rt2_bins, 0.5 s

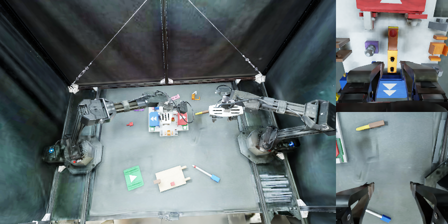R 95 -258 153, 0 0 -100, -5 -100 0, 62. L 173 24 45, 0 2 -100, -100 -1 0, 25. Camera -269 8 1036, 44 -1 -90, -5 -100 -2

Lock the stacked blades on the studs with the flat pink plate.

0 143 153 130 134 134 100 34 131 132 155 128 128 128 153
